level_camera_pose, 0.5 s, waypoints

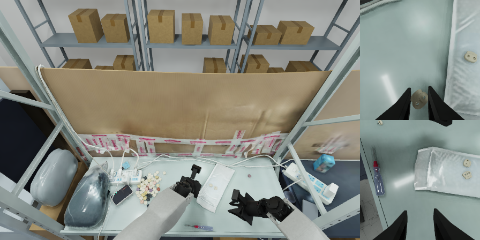R 236 832 281, -61 75 28, 41 0 91, 30. L 77 880 414, 29 79 54, 89 -1 -47, 19. Base. Camera 944, 1 71 71, 100 -1 0
R559708320439575528541500591030 L519720353529579554589499453019 B500500500

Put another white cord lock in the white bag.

R559708320439575527541500591030 L544724363544579543570499429014
